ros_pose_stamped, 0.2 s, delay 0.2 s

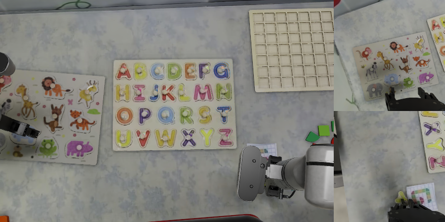R 159 -223 19, 0 -1 -100, 98 -22 0, 16. L 300 312 126, 0 0 -100, -38 -93 0, 63. Camera 158 11 867, 20 -2 -98, -8 -100 0
right_pose: {position: {x: 0.1587, y: -0.2231, z: 0.0185}, orientation: {x: 0.780, y: 0.625, z: -0.002, w: 0.002}}
right_gripper: {position: 0.0157}
left_pose: {position: {x: 0.3000, y: 0.3121, z: 0.1264}, orientation: {x: 0.981, y: -0.192, z: -0.001, w: 0.001}}
left_gripper: {position: 0.0630}

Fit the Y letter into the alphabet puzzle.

right_pose: {position: {x: 0.1579, y: -0.2223, z: 0.0180}, orientation: {x: 0.780, y: 0.625, z: -0.002, w: -0.001}}
right_gripper: {position: 0.0000}
left_pose: {position: {x: 0.3002, y: 0.3121, z: 0.1265}, orientation: {x: 0.981, y: -0.192, z: 0.000, w: 0.001}}
left_gripper: {position: 0.0642}
